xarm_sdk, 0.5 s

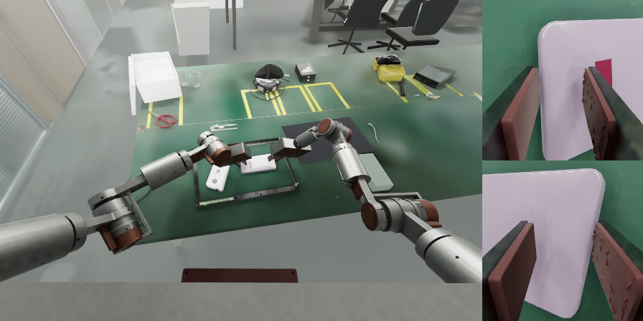R 665 -152 29, 21 49 -85, 27 -86 -43, 30. L 642 -7 24, 34 -40 -85, 1 -90 43, 24. Base. Camera 64 0 777, 62 0 -79, 0 -100 1
right.set_servo_cartesian([664.6, -151.8, 29.4, -153.1, -18.1, 8.5])
right.set_gripper_position(306)
left.set_servo_cartesian([641.7, -6.7, 24.3, 153.4, -17.7, 9.0])
left.set_gripper_position(246)
base.move(0.0, 0.0, 0.0)

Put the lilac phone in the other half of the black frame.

right.set_servo_cartesian([664.6, -152.2, 28.0, -153.1, -18.1, 8.5])
right.set_gripper_position(264)
left.set_servo_cartesian([641.9, -7.2, 21.9, 153.4, -17.8, 9.0])
left.set_gripper_position(210)
base.move(0.1, 0.1, 0.0)
